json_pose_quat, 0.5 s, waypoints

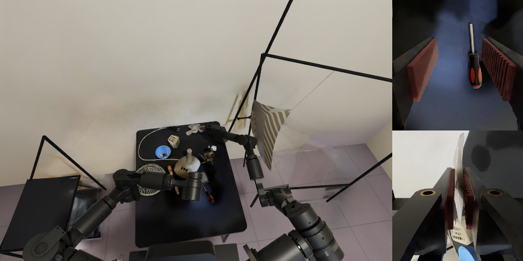R 781 -132 130, 67 53 -52, -41 -31 -85, 7. L 380 -73 139, 31 -6 -95, 31 -94 16, 46. Camera -98 -31 1234, 62 -4 -79, -7 -100 0
{"right": {"position": [0.781, -0.132, 0.130], "rotation": [0.444, -0.783, 0.383, -0.209], "gripper": 0.007}, "left": {"position": [0.380, -0.073, 0.139], "rotation": [0.057, 0.973, 0.169, 0.148], "gripper": 0.046}}

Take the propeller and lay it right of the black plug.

{"right": {"position": [0.798, -0.155, 0.082], "rotation": [0.438, -0.777, 0.398, -0.214], "gripper": 0.002}, "left": {"position": [0.331, -0.139, 0.096], "rotation": [0.054, 0.974, 0.149, 0.161], "gripper": 0.045}}
